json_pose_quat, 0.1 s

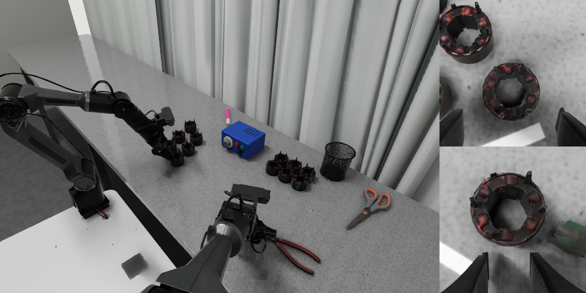R 227 -177 27, 42 26 -87, 53 -85 1, 28. L 247 206 67, 45 -19 -87, -39 -92 -1, 62. Camera -119 -447 626, 54 59 -60, 74 -68 1
{"right": {"position": [0.227, -0.177, 0.027], "rotation": [0.067, -0.929, -0.270, -0.244], "gripper": 0.028}, "left": {"position": [0.247, 0.206, 0.067], "rotation": [0.048, 0.948, -0.195, 0.247], "gripper": 0.062}}

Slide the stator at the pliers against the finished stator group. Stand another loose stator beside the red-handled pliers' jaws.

{"right": {"position": [0.253, -0.162, 0.026], "rotation": [0.069, -0.928, -0.270, -0.247]}, "left": {"position": [0.262, 0.199, 0.040], "rotation": [0.049, 0.947, -0.196, 0.250]}}
